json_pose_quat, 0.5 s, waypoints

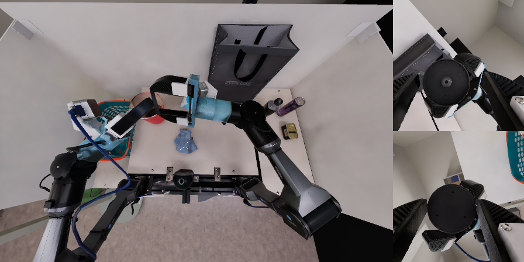R 273 79 420, 16 99 3, -31 7 -95, 73. L 261 103 432, 66 -74 15, -54 -33 77, 93. Camera 110 -25 690, 28 0 -96, 1 -100 0
{"right": {"position": [0.273, 0.079, 0.420], "rotation": [0.714, -0.677, 0.168, 0.060], "gripper": 0.073}, "left": {"position": [0.261, 0.103, 0.432], "rotation": [0.579, 0.653, 0.016, 0.488], "gripper": 0.093}}

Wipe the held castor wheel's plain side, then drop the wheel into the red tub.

{"right": {"position": [0.274, 0.080, 0.418], "rotation": [0.709, -0.680, 0.176, 0.063], "gripper": 0.055}, "left": {"position": [0.264, 0.102, 0.426], "rotation": [0.577, 0.661, 0.025, 0.479], "gripper": 0.094}}
